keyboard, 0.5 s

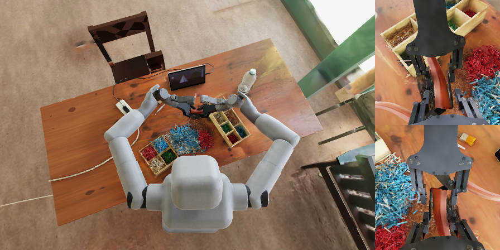R 77 1165 469, -73 68 3, 5 1 100, 33. L 42 1163 472, 73 67 -11, -14 0 -99, 43. Camera 1271, 0 95 31, 100 0 0

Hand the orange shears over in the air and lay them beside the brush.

R> x33 L> d1 s1 x43
